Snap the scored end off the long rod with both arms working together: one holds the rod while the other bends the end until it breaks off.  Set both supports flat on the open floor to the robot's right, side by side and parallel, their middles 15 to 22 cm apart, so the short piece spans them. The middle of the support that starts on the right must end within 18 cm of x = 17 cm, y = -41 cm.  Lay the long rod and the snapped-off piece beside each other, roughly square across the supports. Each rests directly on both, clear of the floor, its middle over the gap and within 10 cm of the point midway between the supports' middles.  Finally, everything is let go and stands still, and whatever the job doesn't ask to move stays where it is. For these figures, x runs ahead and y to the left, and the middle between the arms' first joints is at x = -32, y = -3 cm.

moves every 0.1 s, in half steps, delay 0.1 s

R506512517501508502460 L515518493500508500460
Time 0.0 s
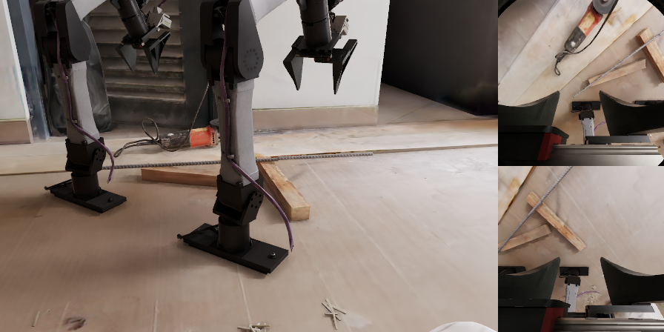C522 R541546482524590538585500447087 L426546555525589538584500445087

R512524535503514505460 L531534485502518499460
R518536555505522509479 L545550474502526499460
R517544565506528510500 L552550466503532498481
R516544568509532511500 L552550463504534495489
R515542566509534511500 L554552462504534495500
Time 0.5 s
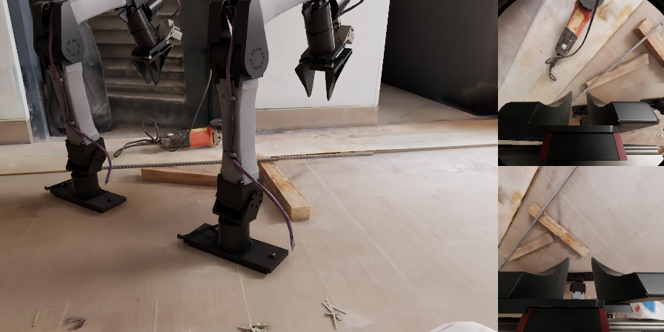C522 R544552490525589538580504440047 L434555553529589535576501435030

R517542565509534511500 L554554462501536494500
R516542568509534511500 L556554461501536494500
R516544568509536511500 L557554462501536494500
R516544568510536508500 L556554461501536494500
R516544568510536508500 L556554461501536494500
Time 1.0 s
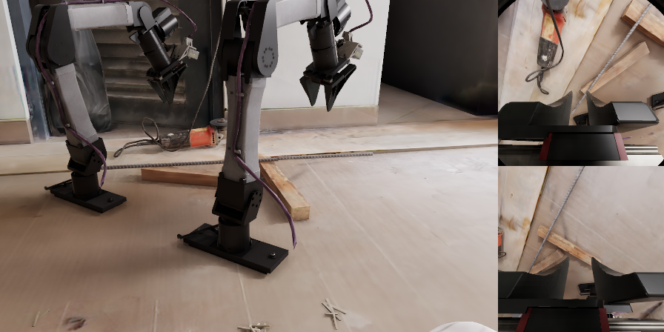C522 R549562504527589538566511426047 L445569547538588529560501420030

R518544567510536508500 L556554461501538494500
R518544567511534507500 L556554461501538494500
R519544568511534507500 L555554459500538493500
R518544567511534507500 L555558459499538494500
R519544568512536504500 L555560459498538497500
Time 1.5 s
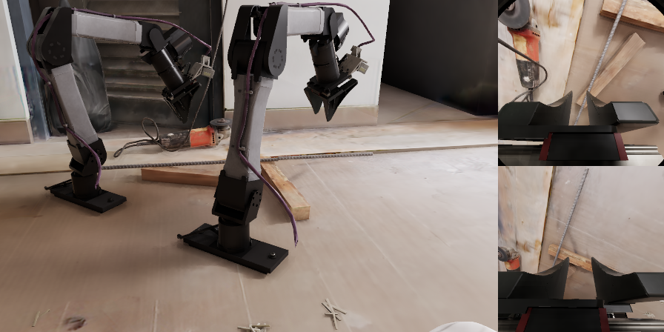C522 R553571517531587538550519415047 L456581541546586522540502408030

R520542570514536503500 L556564461496538498500
R520540570514536503500 L556568461496538498500
R520542570512536504500 L550562462496534498500
R522536569513534502500 L542554465496530498500
R519512557513526499500 L528536473496522498500
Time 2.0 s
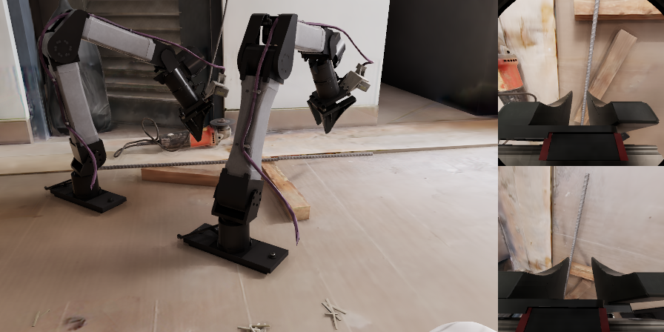C522 R557583529535587535531524408047 L467593536552585512519502402030

R520494556516524495500 L513520480496514500500
R523484556516522492500 L508510486497510499500
R521488557516520492500 L507506489497508499500
R517496551515516493500 L507506489497506499500
R514490538513512494500 L507506489496506498500
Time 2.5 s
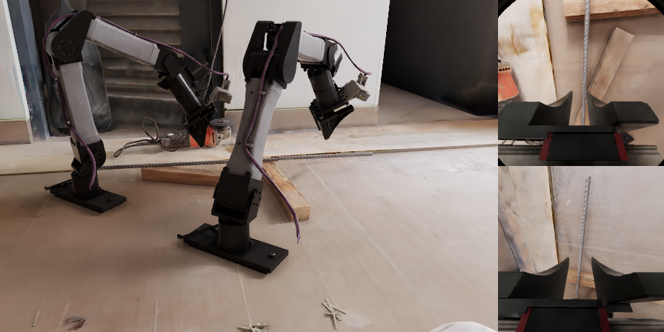C522 R559589536539586533519528406047 L469595534552585509514502401030

R515484535510510494500 L505506490496506498500
R512484535510510494500 L504506491
R513486537510510494500 L503504493
R512488538510510494500 L502502496
R514486538510510494500
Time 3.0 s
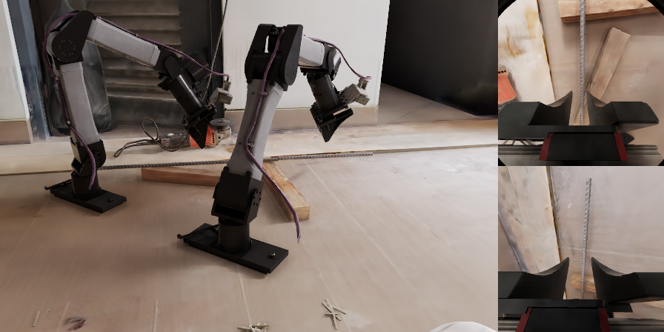C522 R560591539541585532514529405047 L470596533553584506511500401030

R513484539512508493500
R512480535510506494500
R509478530510504494500
R509478525509504495500
R506478522509504495500
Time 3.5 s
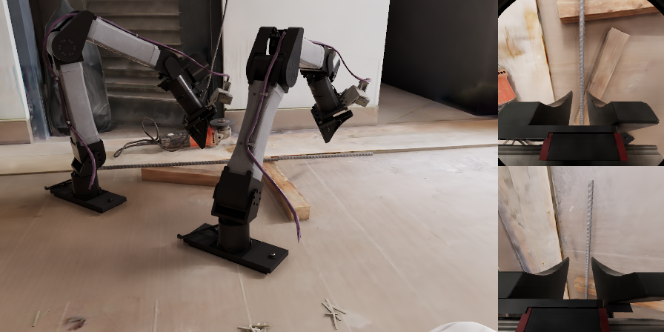C522 R561593542543584532511531406047 L470596533553584506511500401030

R508478524509502495500
R506478522507502493500
R504482518506502494500
R503488512
R504494507
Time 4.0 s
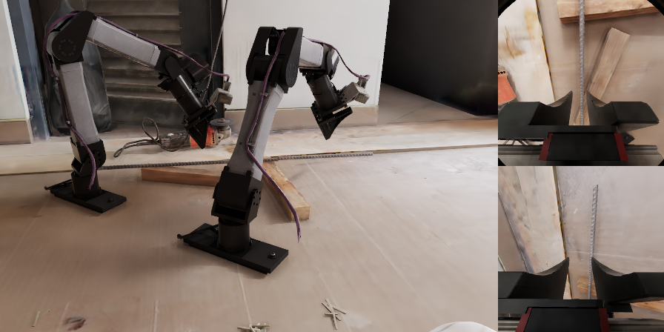C522 R561590544545583534510533406047 L470596533553584506511500401030

hold
hold
hold
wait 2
R499510498503494512500 L500514500
R498522497505490523500 L500526500
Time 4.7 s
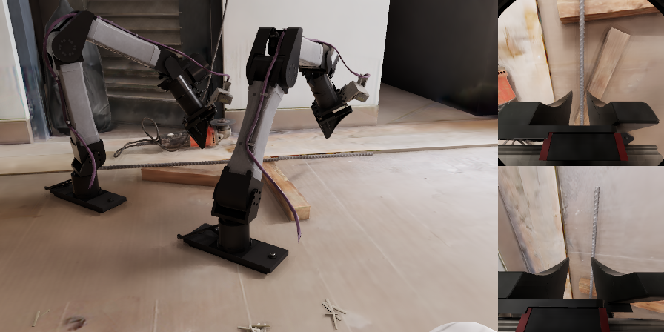C522 R562590545545582535510534406047 L470596533554584506511500401030

R495534496508484535500 L497538499
R496540490507480542500 L497542499
R489542490507474545500 L498544497
R482540494508472547500 L498542497
R477538498511470548500 L498536497
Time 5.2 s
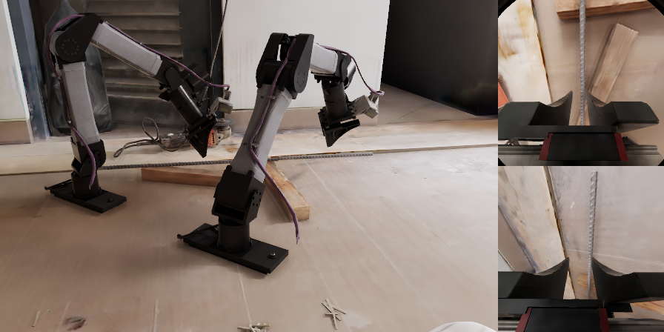C522 R563597543525589539507538408047 L470604533554584506511501401030

R477538498511472548500 L497532499
R478536499510476539500 L497526499
R481532500511478529500 L497522499
R481528500509482518488 L497518499
R486524500507486512488 L498518501
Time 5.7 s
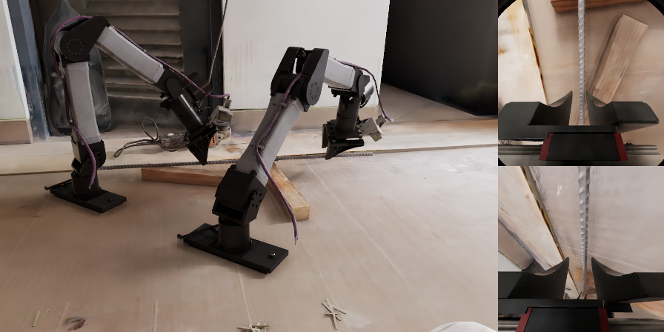C522 R562607543500591543507542410045 L470609533554584506511500401030

R489516502505490509484 L497518502
R490514499503494508491 L495518503
R489510502501494506489 L493516507499500503495
R491504508503494505493 L490512511499500503495
R494500513503496505492 L487510513499500503491
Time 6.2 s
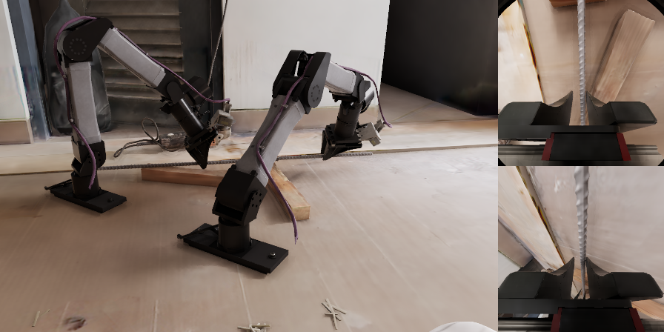C522 R561610544497590544508544411023 L470612533554584506510500401027

R492498514503496505500 L482510516498498501493
R490496514503496505495 L469510519501498502492
R487494513503496505500 L462512521501496502495
R485494509503496505500 L457506517
R484496505501496506500 L462498514
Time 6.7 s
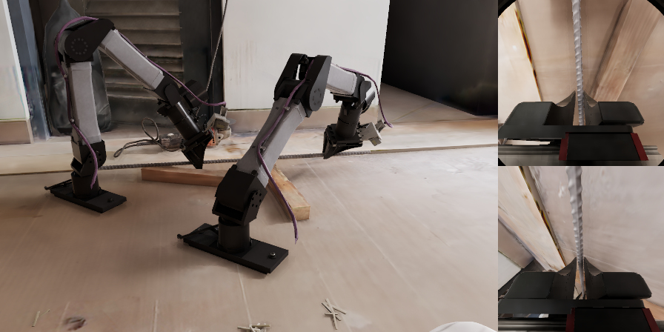C522 R563610546497590544509545411015 L466615533553585503510497401016

R486496504501496506500 L472490512506500499500
R486496504501496506500 L476486510506500499500
R485496502501496506500 L476488510
R485496502503496505500 L475488509
R488498503 L479490508
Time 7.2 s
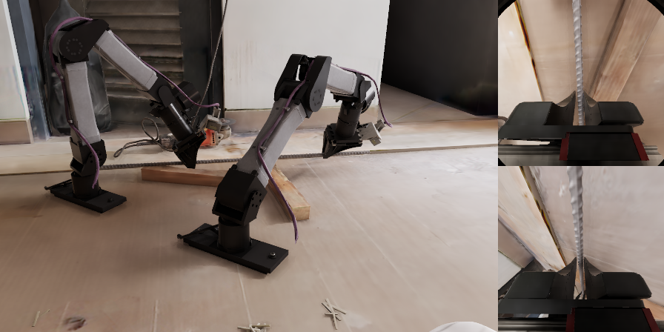C522 R562610546496590544509544411015 L461615533553585504510498400016

R489498502 L478490506
R491500501 L478490506
R494500499 L483490506
R496502498 L487490506
R498502497 L490490506
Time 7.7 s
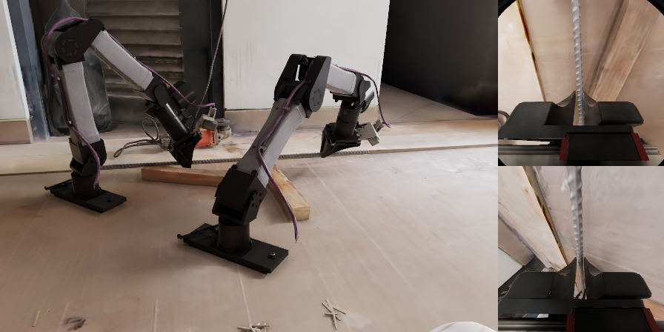C522 R561609546494589545509546412014 L458615533553585504509499400015

R498502497 L490492506
R500502496497500499485 L491492505502498499485
R500502496497500499485 L491492505502498499485
R502500496499502498489 L494492506502498499491
R506500494499502498489 L498492504502500499491
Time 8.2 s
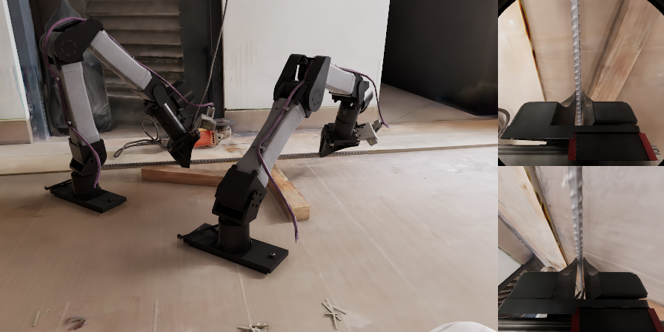C522 R560610547493589545510546412011 L457615534552585504510499401010

R509498495499504498489 L500494504503500498491
R509498495 L502494503
R509498495 L502494503
R509496495 L502496503
R507496496 L504498502
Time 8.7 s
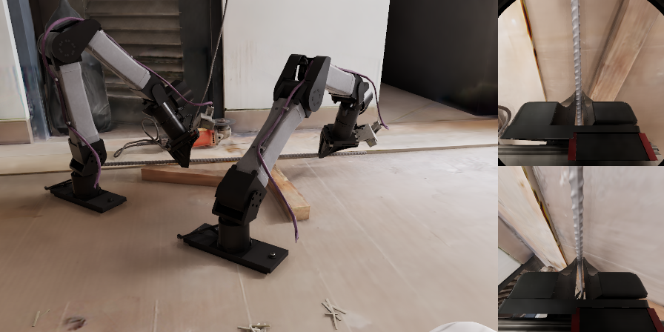C522 R559610547492589545510546412011 L457614534553585505510499401010

R506494499
R504494500
R504496500
R504496500
R504496500
R504496500
R503496501
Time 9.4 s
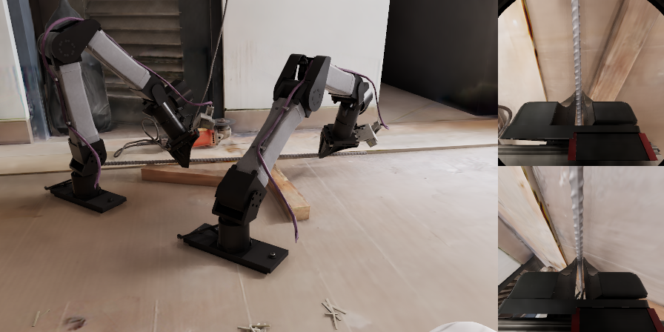C522 R559610546493589545509546412011 L457614534553585505510500401010

R503496501
R503496501
R503496501
R503496501
R502500499499500506490
R500502500497500511490
R500506504501500516490
R498514513505498523490
R495524515506496529490
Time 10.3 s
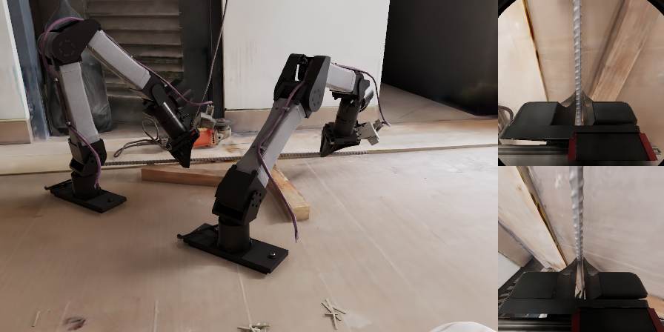C522 R560609545493591541507542409011 L457614534554584506510500401010

R494526513507496531490
R495522515509496525490
R495518515510496520490
R497514514509494515490
R497512514510494513490
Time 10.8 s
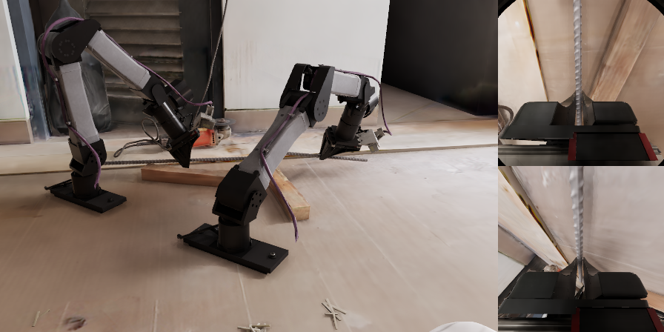C522 R560611545484590540502540409011 L457614534553584506510501401010

R497510514510494513490
R497510514511494510490
R499510510508496509490
R499506506506496506490
R500502504506496501490
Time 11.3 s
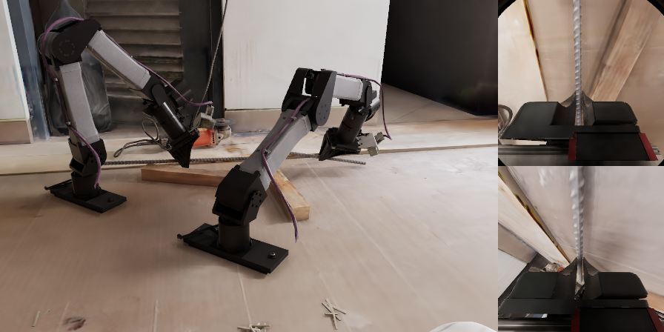C522 R559612546479588542500543410011 L457614534553585506511500401010

hold
hold
hold
hold
hold
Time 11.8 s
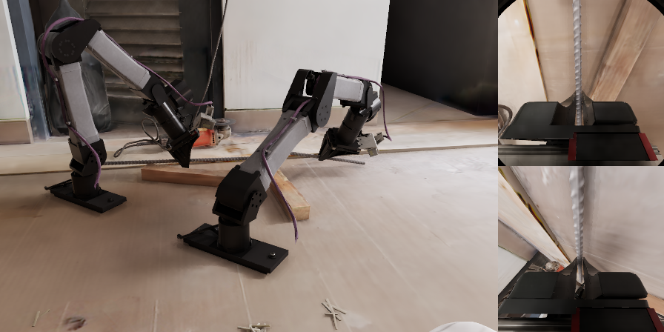C522 R559612546478587543501545411011 L457614534553585506511500401010

R507480496499502491490
R514458492501502483490
R516436481502502473490
R518412468502502466490
R501416445500502469490
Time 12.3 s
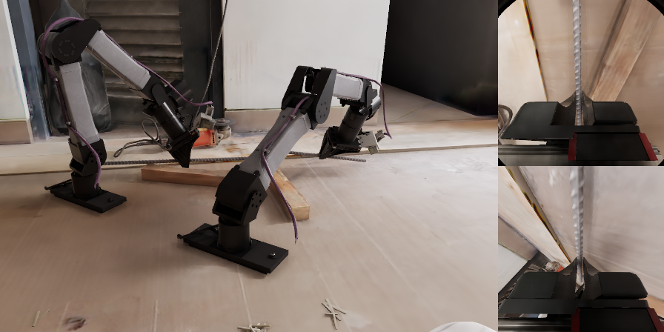C522 R560610546483588545504546411011 L457614534553585506511500401010

R478432431501500478490
R456456421498498489490
R446472420497496495490
R444480422
R444478422
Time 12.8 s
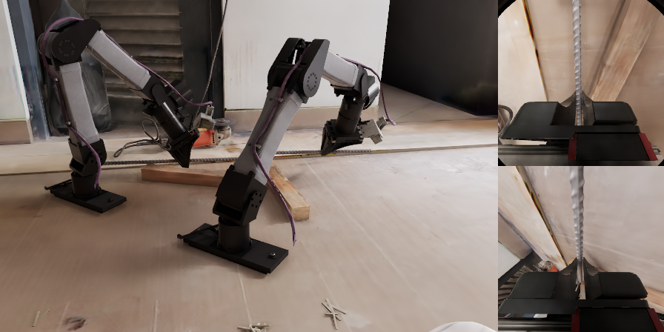C522 R558604532494589544507545411011 L457614534553585506510500401010

R446474420 L500484500
R445472423 L498470501
R445474423503494498490 L487456506
R444478424502490499490 L482446516504498495491
R445484423497478499490 L467452523507500493491
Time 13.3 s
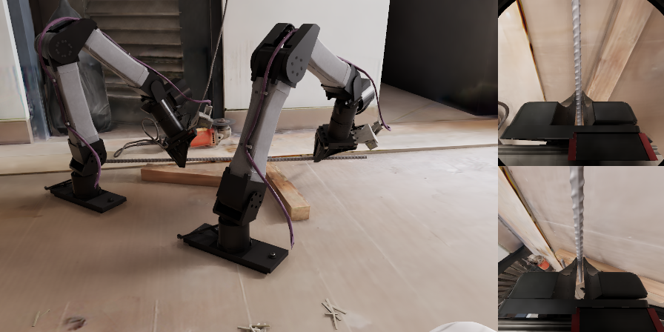C522 R550603517494590544508544410011 L454612532550586503511497401010

R446486425494466499490 L460460527509500492491
R452488433492456498490 L452468525509502492491
R457490442491448496490 L446476519506504494491
R465490456492444495490 L443482514504506495491
R477486467493444493490 L443486510504508495491
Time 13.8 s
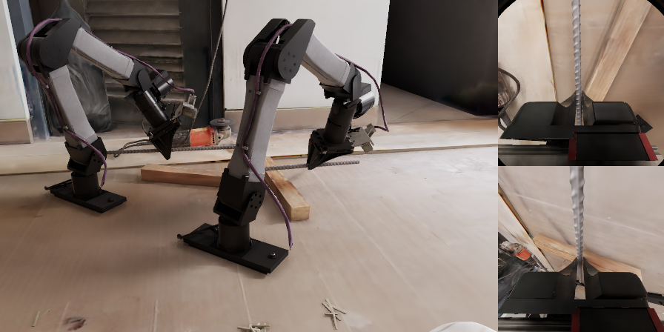C522 R543603503486593534525537411011 L442606535551586505514498401010

R492486479495444489490 L443486510506508494491
R498492485493444488490 L443486510506510494491
R496502482489444490490 L443488510506510494491
R494504483486442490490 L444488511507510496491
R494502487488442489490 L446484515509510495491
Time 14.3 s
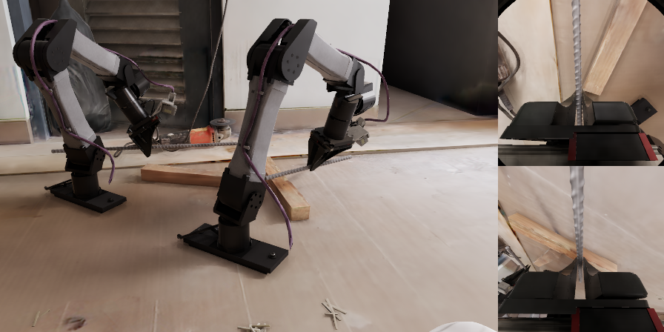C522 R543601498481595525554531421011 L427605536551586504515496401010

R495500489490442487490 L446480519510510494491
R497500488489442486490 L445476525512510493491
R496502486487442487490 L447476528513512494491
R498502485487442487490 L446480526511512495491
R497502483487442487490 L444484523509512495491
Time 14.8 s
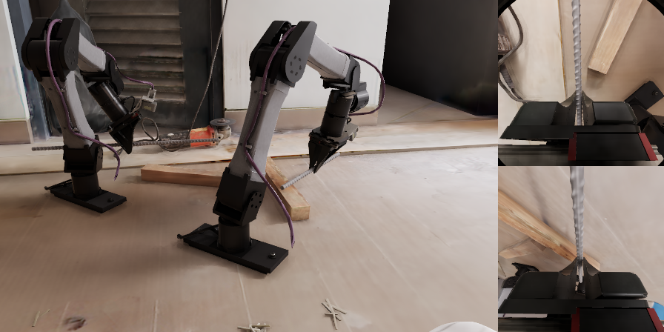C522 R544602496483598513579522442011 L414602538552585505515496401010

R498500482489442486490 L445486522509510495491
R498500482491444485490 L449486524510510496491
R498498482491444485490 L470488521510510496491
R494498478489444486490 L489492516507510496491
R491502475491442485490 L501494509505508497491
